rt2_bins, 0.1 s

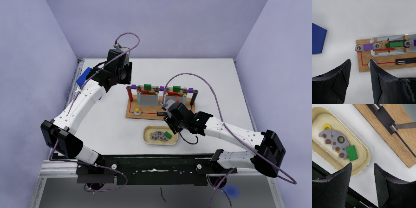R 191 -88 113, 47 36 -81, 66 -75 4, 39. L 375 153 274, 75 -12 -65, -16 -99 1, 35. Camera -167 9 942, 50 -1 -86, 0 -100 0

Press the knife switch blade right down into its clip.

0 133 124 131 132 122 120 136 120 135 125 127 125 118 154
